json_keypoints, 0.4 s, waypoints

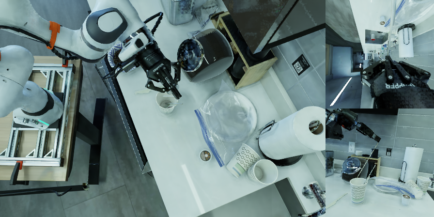R 567 -57 332, 59 -69 -43, 77 64 4, 5. Camera 533 -333 1071, -1 30 -95, 100 2 0
{"arm": {"points": [496.5, 25.1, 382.8, 557.5, -65.2, 331.1, 576.7, -49.3, 332.1]}}

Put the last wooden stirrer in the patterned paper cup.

{"arm": {"points": [483.5, 61.7, 381.5, 551.5, -30.5, 344.4, 566.5, -17.3, 344.4]}}
